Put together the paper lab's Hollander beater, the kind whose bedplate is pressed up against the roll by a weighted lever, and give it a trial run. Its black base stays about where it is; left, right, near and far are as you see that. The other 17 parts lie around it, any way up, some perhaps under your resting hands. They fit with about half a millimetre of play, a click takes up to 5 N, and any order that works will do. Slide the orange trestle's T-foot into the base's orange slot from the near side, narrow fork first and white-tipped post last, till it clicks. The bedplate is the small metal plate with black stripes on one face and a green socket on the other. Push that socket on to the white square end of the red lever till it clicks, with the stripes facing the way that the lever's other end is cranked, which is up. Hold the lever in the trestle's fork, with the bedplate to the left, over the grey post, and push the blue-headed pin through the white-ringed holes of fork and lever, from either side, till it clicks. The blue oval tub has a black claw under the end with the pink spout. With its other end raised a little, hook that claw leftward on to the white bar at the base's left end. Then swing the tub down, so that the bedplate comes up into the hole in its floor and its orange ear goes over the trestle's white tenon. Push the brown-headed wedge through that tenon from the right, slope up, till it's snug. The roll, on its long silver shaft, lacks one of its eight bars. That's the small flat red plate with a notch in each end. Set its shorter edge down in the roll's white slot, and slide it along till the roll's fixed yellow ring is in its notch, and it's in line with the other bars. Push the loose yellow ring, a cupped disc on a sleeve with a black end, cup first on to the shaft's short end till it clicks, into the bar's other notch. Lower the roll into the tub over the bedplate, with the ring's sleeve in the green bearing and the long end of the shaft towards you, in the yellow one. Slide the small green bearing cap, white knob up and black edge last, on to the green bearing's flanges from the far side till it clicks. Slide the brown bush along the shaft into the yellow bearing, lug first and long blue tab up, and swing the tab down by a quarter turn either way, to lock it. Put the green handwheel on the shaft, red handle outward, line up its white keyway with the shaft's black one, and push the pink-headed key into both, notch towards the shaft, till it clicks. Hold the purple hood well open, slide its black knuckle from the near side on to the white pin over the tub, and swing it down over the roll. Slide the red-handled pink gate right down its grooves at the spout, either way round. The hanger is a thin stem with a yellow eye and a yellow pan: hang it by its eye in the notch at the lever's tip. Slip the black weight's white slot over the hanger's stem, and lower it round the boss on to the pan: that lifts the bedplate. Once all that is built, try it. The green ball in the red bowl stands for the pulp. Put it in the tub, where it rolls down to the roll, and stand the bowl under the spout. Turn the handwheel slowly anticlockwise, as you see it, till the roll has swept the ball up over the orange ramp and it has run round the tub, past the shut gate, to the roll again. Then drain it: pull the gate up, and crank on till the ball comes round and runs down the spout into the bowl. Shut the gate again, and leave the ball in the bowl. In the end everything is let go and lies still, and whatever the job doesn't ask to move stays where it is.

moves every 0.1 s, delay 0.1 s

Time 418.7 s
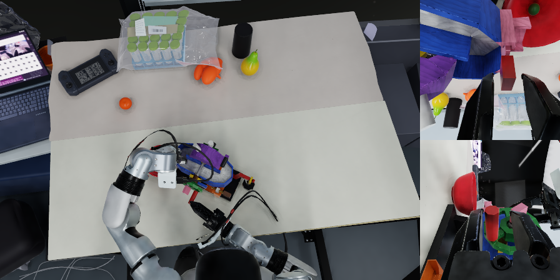C569 R486733290420499559501400499025e563731240 L474723326501591542400498507023e449685274

R503500497 L501495496
R507500494 L500489495
R511498491 L502478491501504499500
R512497490 L504472487503508499500
R515493491500500503500 L506463478511517491511
